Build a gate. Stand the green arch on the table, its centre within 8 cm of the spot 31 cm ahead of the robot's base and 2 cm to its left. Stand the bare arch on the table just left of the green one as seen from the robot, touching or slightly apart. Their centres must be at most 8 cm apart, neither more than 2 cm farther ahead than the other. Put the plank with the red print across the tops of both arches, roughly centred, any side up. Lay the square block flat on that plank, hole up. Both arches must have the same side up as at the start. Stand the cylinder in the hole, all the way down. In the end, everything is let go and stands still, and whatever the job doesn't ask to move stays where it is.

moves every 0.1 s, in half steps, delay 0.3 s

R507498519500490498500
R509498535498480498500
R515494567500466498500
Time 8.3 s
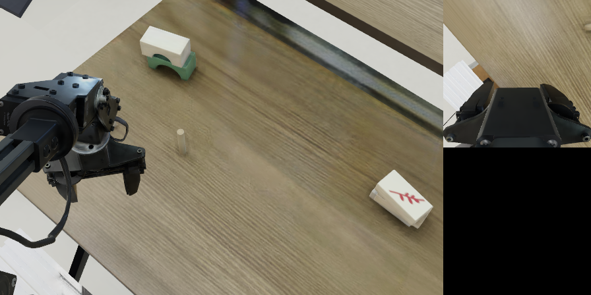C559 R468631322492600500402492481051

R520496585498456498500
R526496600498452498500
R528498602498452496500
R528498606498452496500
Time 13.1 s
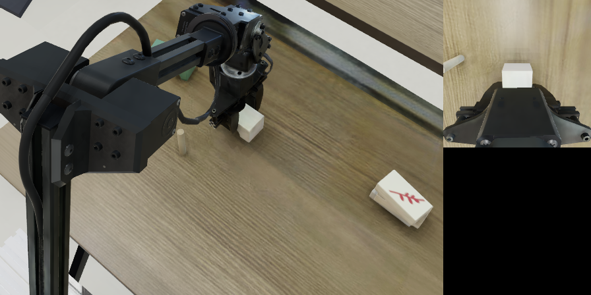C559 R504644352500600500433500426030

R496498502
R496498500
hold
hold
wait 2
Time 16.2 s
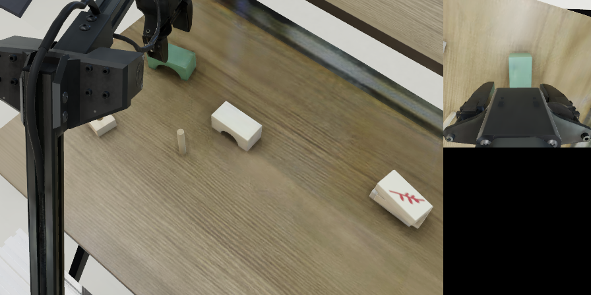C559 R482636378498600499454499411051

R498494504
R498498502
hold
hold
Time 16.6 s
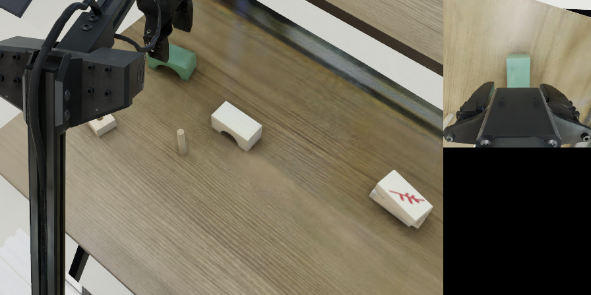C559 R482636379499600500454500411051

hold
R495524490496498502500
R493550483492496505500
R493552486494496502500
R496548494
R496528502502500502500
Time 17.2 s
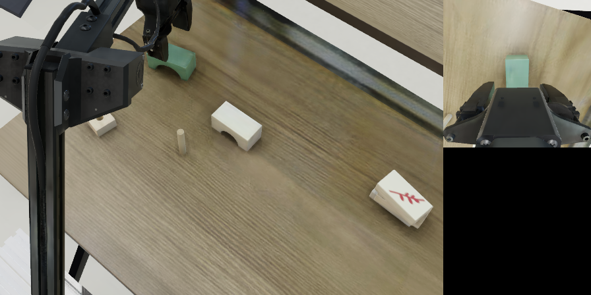C559 R482637379499600500455500411051

R498514506
R498508504502500500460
R500508500500500500460
R498504498500498502464
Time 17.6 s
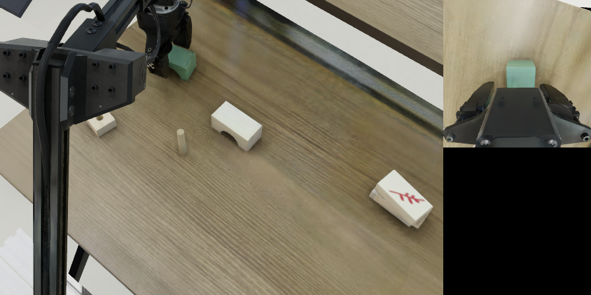C559 R481644378499600499455499411051

R498504498500498502471
R500504498500500502471
R498502498500500502471
R510474493500502500490
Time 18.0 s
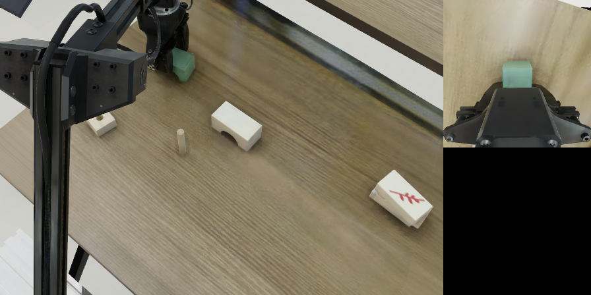C559 R481645379499600499455499411030

R521446486500504500490
R547434456502510500490
R567424435504516500490
R594432413502522500490
R605442402502524500490
R598448394502524500490
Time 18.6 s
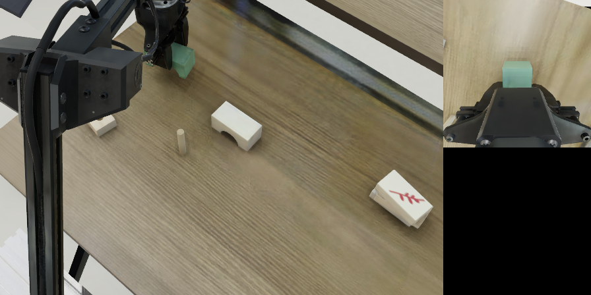C559 R485636372499600500453500412030

R594452393500524502490
R589484405502524500490
R586516413502524500490
R554562440500516502490
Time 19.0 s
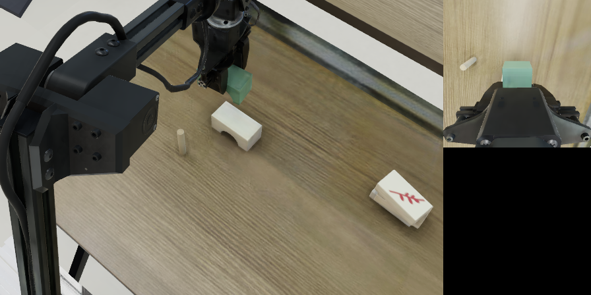C559 R505626353500600500442500419030

R529588464498510502490
R509578481498504502490
R501562488496504504490
R502528494
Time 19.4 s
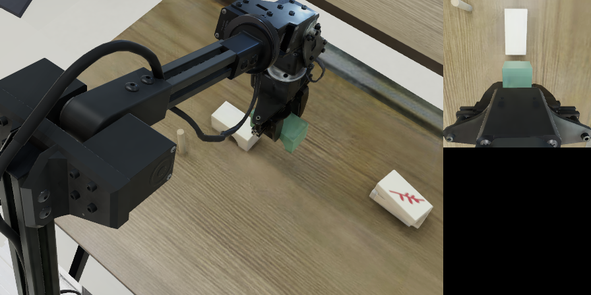C559 R517634341501600502433502425030

R502508496
R502502496
R502502496
R502502496
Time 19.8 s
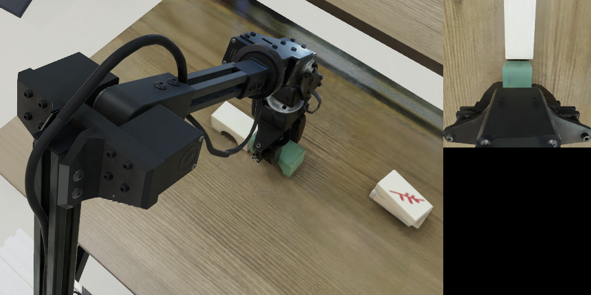C559 R517642341500600500434500425030

R502500496
hold
hold
R504500498
hold
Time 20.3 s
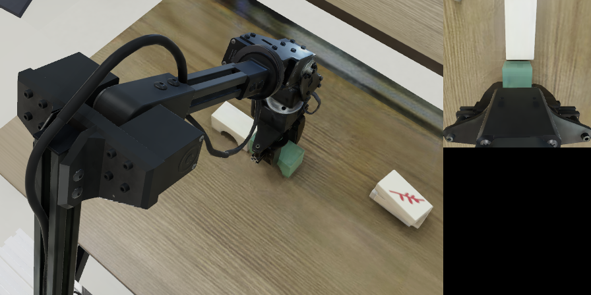C559 R516642340499600500433499425030

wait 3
R502506498
R502512500
R502514498
R500510500
R500506500500500500514
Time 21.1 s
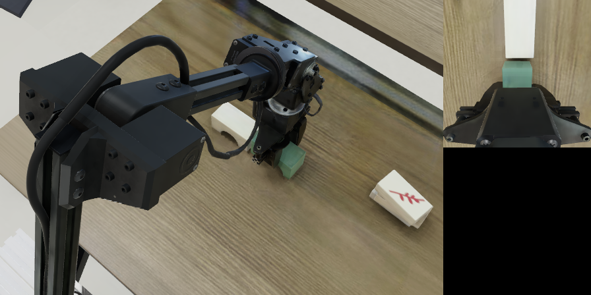C559 R517643340499600500433499426030

R500504500500500500511
R500500500502500500509
hold
hold
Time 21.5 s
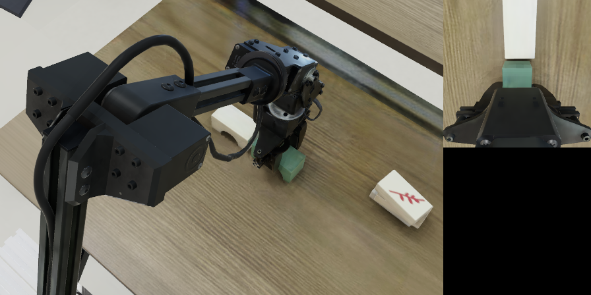C559 R517645340499600500433499426035

hold
R512476499502500498512
R526452496502502498512
R558450476500510500507
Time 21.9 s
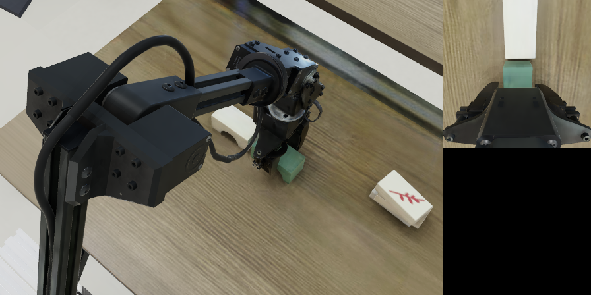C559 R517645340499600500432499426040

R589448461502516498500
R612454445502520498500
R616458443502522498500
R604468448500520500500
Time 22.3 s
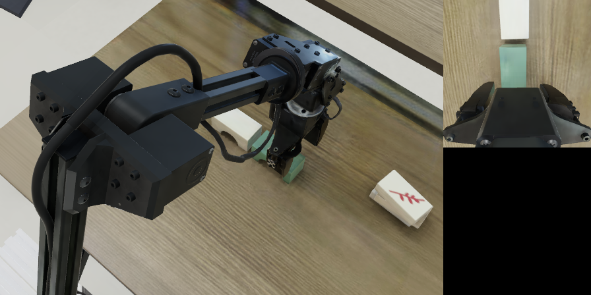C559 R526638335498600499429498430051

R589484453500518502500
R560502471502512500500
R539516485502506498500
R516516497
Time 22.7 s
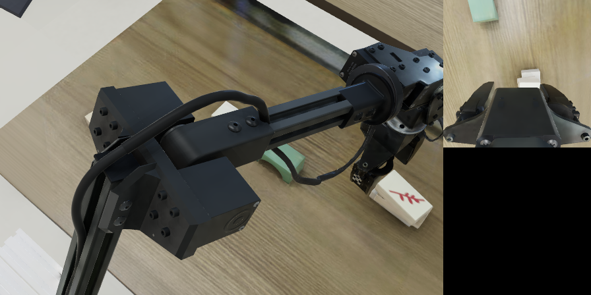C559 R546630326500600500421500439051

R506506502
hold
R504498502
hold
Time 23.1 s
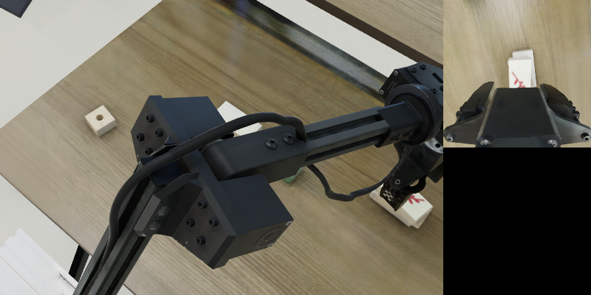C559 R552632322499600500418499442051

hold
R490522501498500502500
R476546502495500508500
R482548503496500506500
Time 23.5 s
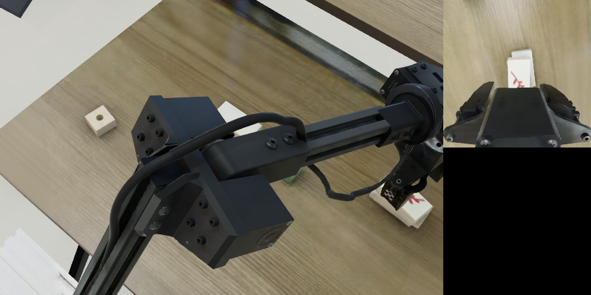C559 R552632322499600500419500442051

R490542505
R498522506500500500500
R503510508502500498500
R500506506502500498460
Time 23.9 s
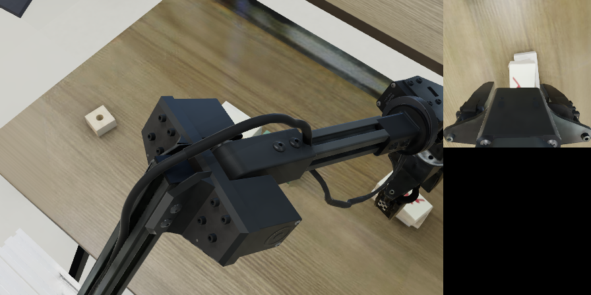C559 R551638322498600499418498442051

R498504504500500500460
R496502504500500500464
R496502502500500500472
R496504504500500500472
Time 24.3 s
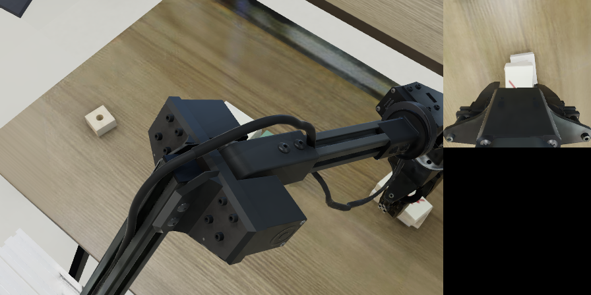C559 R552640322499600500418499442033

R496502504500500500472
R492474507498498498490
R490446507498496496490
R452446528498492496490
R416448550498488494490
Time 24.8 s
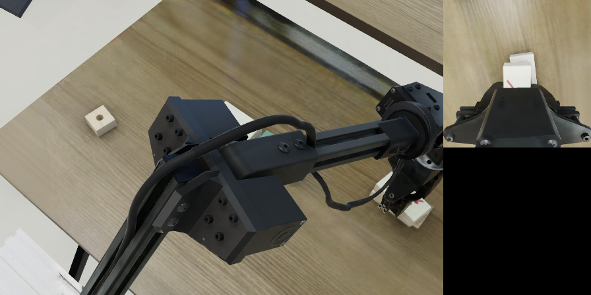C559 R552640322499600500418499443029

R387462567498480496490
R379472569498478496490
R383478565496480494490
R385486565498482494490
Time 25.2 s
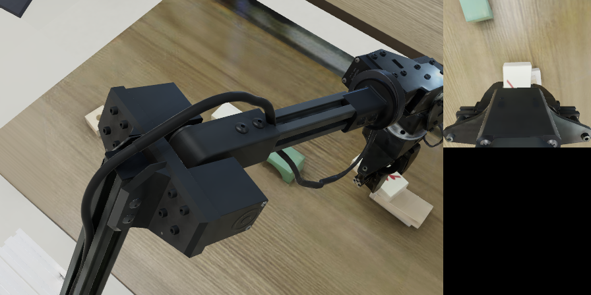C559 R541633328499600499420499440029

R402514554498484496490
R419536542496484496490
R455544519496490498490
R481544507498494500490
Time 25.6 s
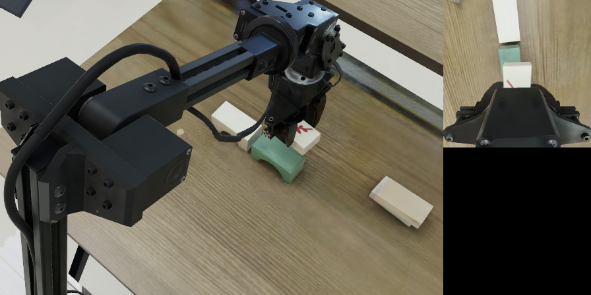C559 R515631343501600498427499431029

R496528498
R500508498
hold
hold
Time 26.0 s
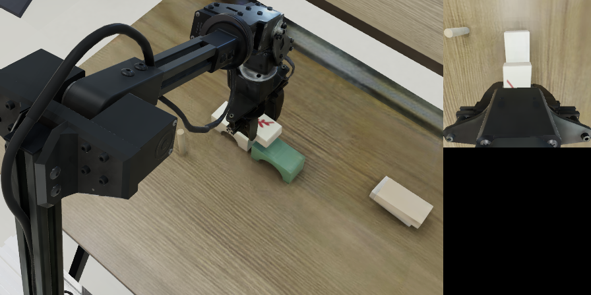C559 R510637346502600497430500428029

R504504496
R510512493500502500490
R506512496
R500510496
R502506496500500500514
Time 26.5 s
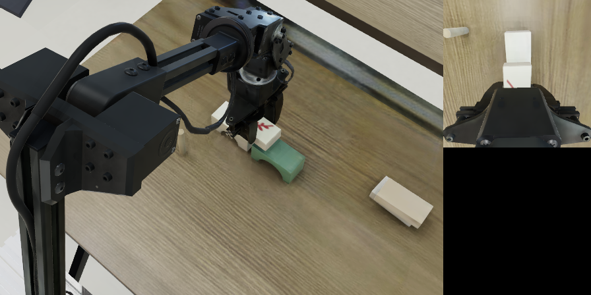C559 R510638346502600497430500428029

R502502498500500500511
R502502498500498500509
hold
hold
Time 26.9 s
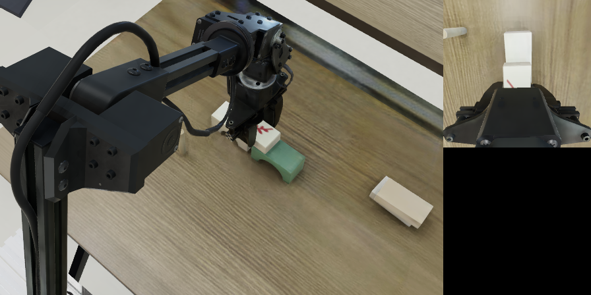C559 R510640346502600497430500428039

hold
R490474503500502500512
R479448510502502500512
R435452517502504500507
R397462520504508500500
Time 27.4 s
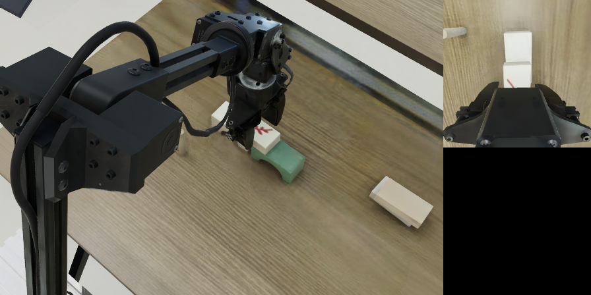C559 R510640346502600497430499428045

R364478528504502502500
R356490527504502504500
R353500525502504504500
R355506523500504504500
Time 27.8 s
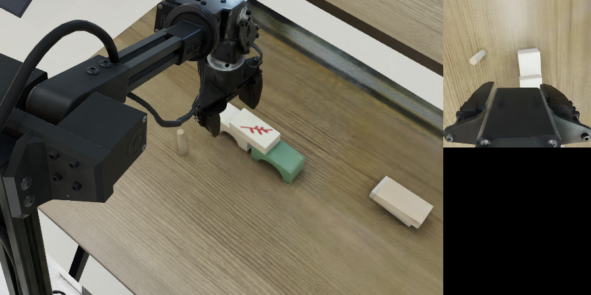C559 R498633348502600498424500435051

R371512524502502502500
R390518524506500502500
R433530513502498502500
R464542501
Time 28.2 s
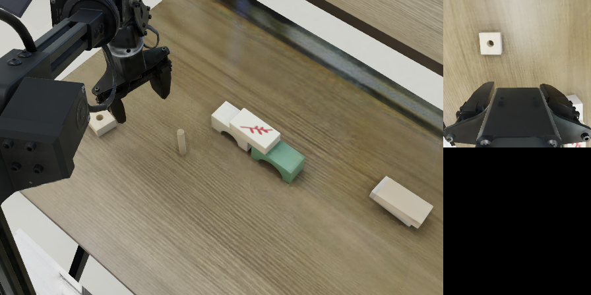C559 R472634353500600499420499440051

R486526497
R490508497
R490500499
R490500501
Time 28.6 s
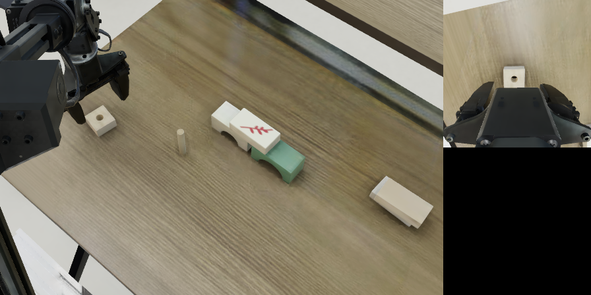C559 R461639355499600501420500440051

R490500501
R490500501
R492498501
hold
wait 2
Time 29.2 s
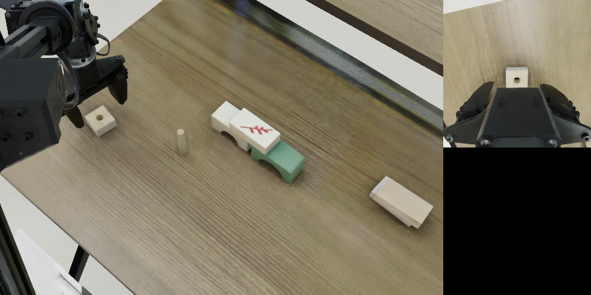C559 R460640355499600500420499440051

R506514500500502500500
R512532499498502498500
R512538495
R508538495
R506526498
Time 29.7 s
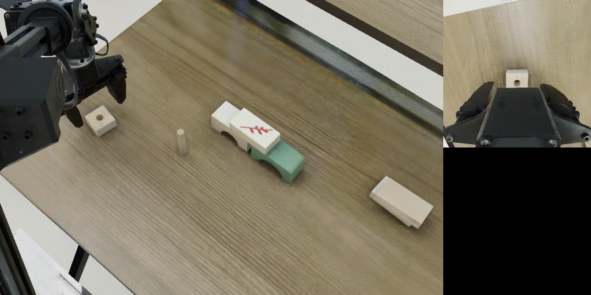C559 R460641356499600501420500440051

R506516498
R508508499500502498460
R506504500500500498460
R506502498500500500464
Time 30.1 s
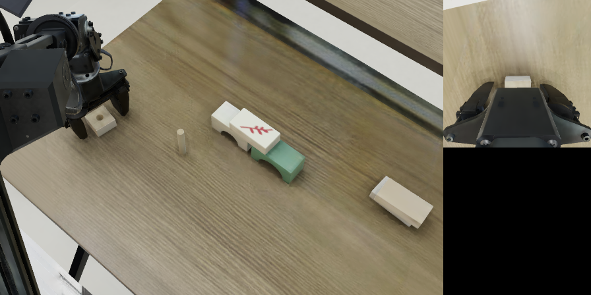C559 R460648355499600500420499440051

R506502498500500500473
R508502497500500498473
R506502498500500498473
R512474499
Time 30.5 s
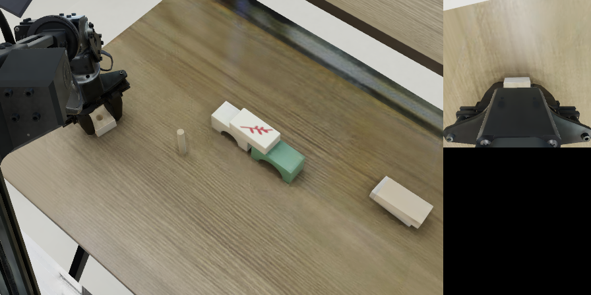C559 R460648356499600501420499441029

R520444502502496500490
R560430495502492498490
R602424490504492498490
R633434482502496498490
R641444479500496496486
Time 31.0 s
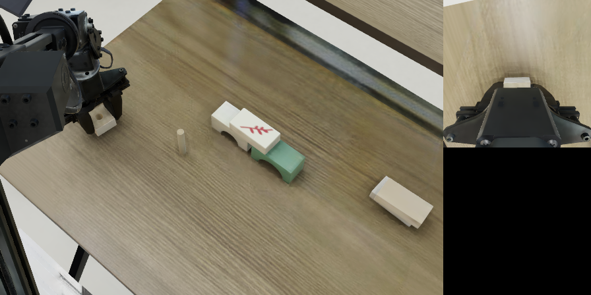C559 R461644354499600499422498438029

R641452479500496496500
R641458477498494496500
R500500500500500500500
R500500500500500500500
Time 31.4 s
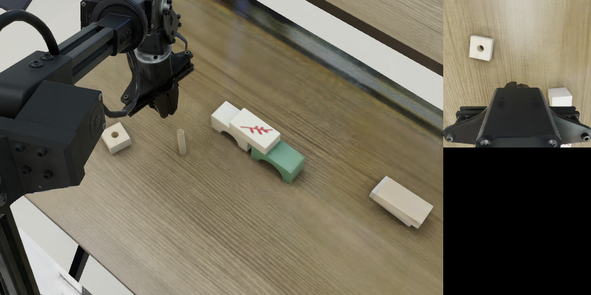C559 R485633350500600497427498432000

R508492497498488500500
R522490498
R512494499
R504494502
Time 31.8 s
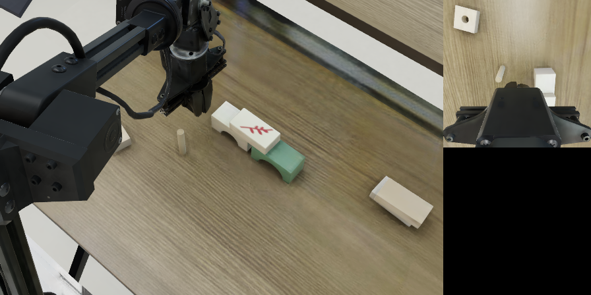C559 R494631348501600496430498429000

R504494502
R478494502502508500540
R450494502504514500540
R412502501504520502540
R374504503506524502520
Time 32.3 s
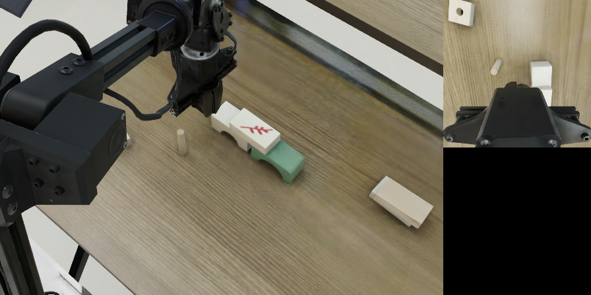C559 R494631348501600496428498430005

R374520503506520502507
R390536498502516502500
R433544495500508502500
R468546498500500502500
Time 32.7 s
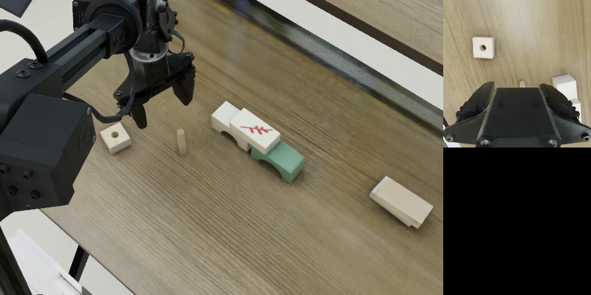C559 R476632349500600500416500446051

R490534495
R494516496
R496502498
R494502498
